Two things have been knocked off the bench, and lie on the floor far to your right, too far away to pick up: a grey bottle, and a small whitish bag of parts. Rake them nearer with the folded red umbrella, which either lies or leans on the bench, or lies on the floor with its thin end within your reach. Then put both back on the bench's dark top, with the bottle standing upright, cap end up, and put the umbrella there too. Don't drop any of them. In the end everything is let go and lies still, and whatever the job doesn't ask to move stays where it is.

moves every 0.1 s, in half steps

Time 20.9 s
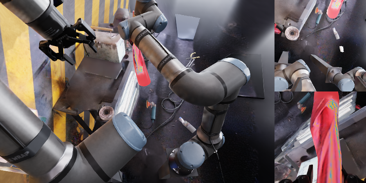C555 R495650445480596522427500432045 L459583337532594513591466524087

R569580635508522503490
R601606670511528502490
R637634702515536503490
R617612664512530503490
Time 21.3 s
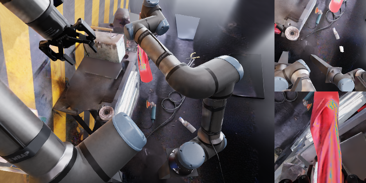C555 R506662465482594528420502441045 L459583337532594513591466524087

R650634679515534503490
R687658692516538501490
R658630653513532502490
R707662669516538501490
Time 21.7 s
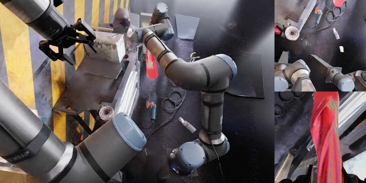C555 R525678486486592536412505453045 L459583337532594513591466524087

R659624622512528501490
R716660637514536500490
R670626601512528501490
R738668615514536500490
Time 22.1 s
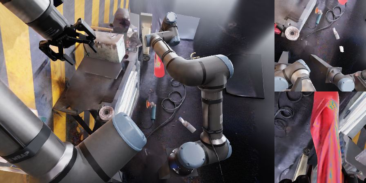C555 R548695502491590543406507465045 L459583337532594513591466524087

R689632585513528499490
R764680591516538498490
R706642565513530499490
R784690561517540497490
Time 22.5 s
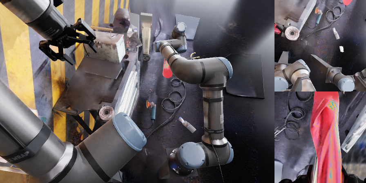C555 R575714512498587548403509479045 L459583337532594513591466524087

R723648540513532499490
R668612525508524498490
R733654511512532496490
R681620505509524497490
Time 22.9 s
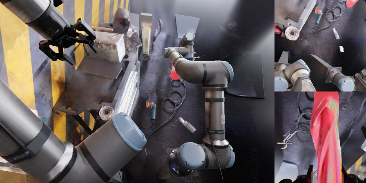C555 R600730516505585552401511492045 L459583337532594513591466524087

R780684484515538496490
R726648482512530496490
R672614483511524498490
R737658451512532496490
